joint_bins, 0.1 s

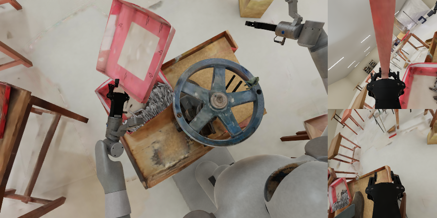R joints 24 62 -10 -87 109 47 -30, 572 -431 187, 76 14 -64, -20 -88 -43, 50. L joints -29 56 42 -86 -13 -30 3, 576 226 261, 78 -58 23, -27 -64 -72, 23. Camera 273 201 1014, 17 -10 -98, -48 -88 0

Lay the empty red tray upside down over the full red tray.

128 128 128 128 128 128 128 181 137 136 126 119 88 124 117 0
